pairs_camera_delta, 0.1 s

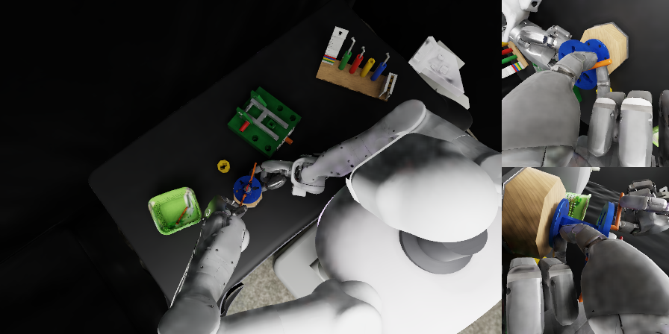R 2 72 1155, -71 67 22, 44 66 -61, 0, tips -36 -92 188, -35 -96 188, -22 -78 94, -2 -80 88, 17 -86 79. L -32 124 1085, 55 10 83, -81 -19 55, 4, tips -46 89 185, -46 101 186, -27 82 91, -7 83 86, 12 89 76. Camera 1208, -1 -20 -98

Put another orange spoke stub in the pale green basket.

R: position x=+0 y=+0 z=+0 thumb thumb_x=+0 thumb_y=+0 thumb_z=+0 | L: position x=+1 y=-2 z=+0 rotation rx=+0.1 ry=+0.1 rz=-0.1 grip=-4
